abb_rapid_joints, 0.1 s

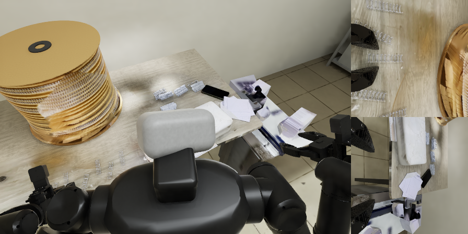R joints 23 -25 -71 -151 4 74 96, 269 -449 187, 75 30 -59, 37 -93 0, 92. L joints 77 25 61 -149 83 42 23, 210 471 11, 61 21 -77, 32 -95 0, 34. Camera -144 1 849, 65 -2 -76, -6 -100 -2
T_ROB_R: MoveAbsJ [22.9,-25.1,-70.6,-150.7,4.1,74.4,95.8], vmax, fine, tool0;
T_ROB_R: g_MoveTo 92.4;
T_ROB_L: MoveAbsJ [77.1,24.9,61.3,-149.2,82.6,41.6,23.1], vmax, fine, tool0;
T_ROB_L: g_MoveTo 34.3;

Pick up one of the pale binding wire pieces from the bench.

T_ROB_L: MoveAbsJ [77.1,24.4,61.0,-149.4,81.7,41.2,22.9], vmax, fine, tool0;
T_ROB_L: g_MoveTo 7.5;
